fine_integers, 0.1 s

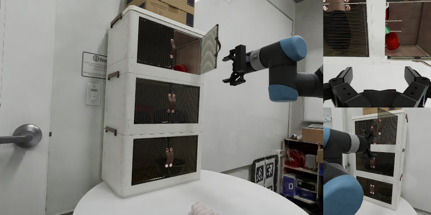R 665 -123 567, 98 -16 -7, 7 -1 100, 85. Camera 147 562 389, 82 -57 0, -57 -82 5
66485,-12346,56656,13346,11361,10563,8482

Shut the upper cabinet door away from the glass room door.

68044,-14095,56656,13356,11356,10538,8499
